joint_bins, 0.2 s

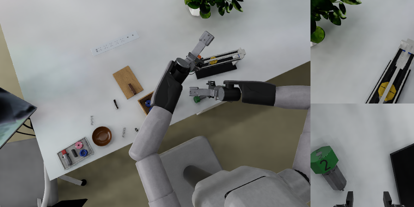R joints 78 52 -104 -104 55 63 -2, 451 -225 69, 37 -10 -93, 83 -42 37, 42. L joints -82 -2 89 -48 -69 38 -20, 585 -199 221, 30 -64 -70, -91 -42 0, 23. Camera 283 172 1120, 20 -9 -98, -41 -91 0

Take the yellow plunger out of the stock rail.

109 136 144 119 159 122 73 159 128 128 128 128 128 128 128 30
